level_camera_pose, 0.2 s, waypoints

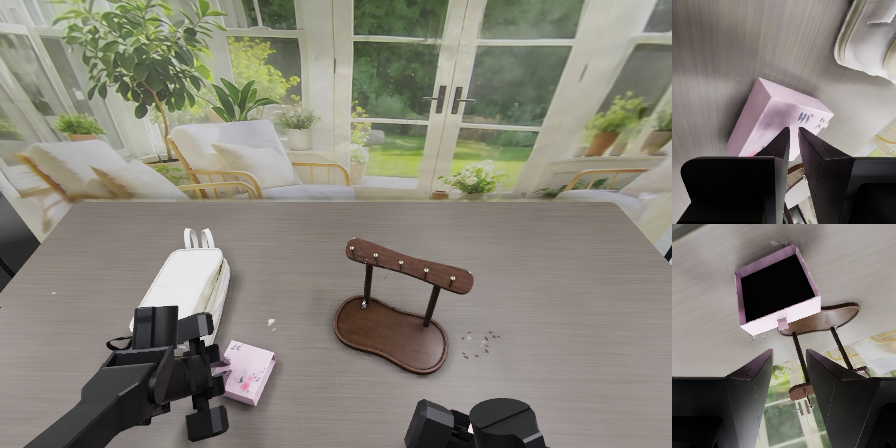R 180 546 181, 3 69 72, -94 -24 26, 30. L -201 632 298, 28 82 50, -26 -44 86, 8. Camera 681, 0 68 73, 100 0 0
R545637295503569572406476526030 L450658324528582550474456586008

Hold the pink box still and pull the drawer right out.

R545635296502580560431458559030
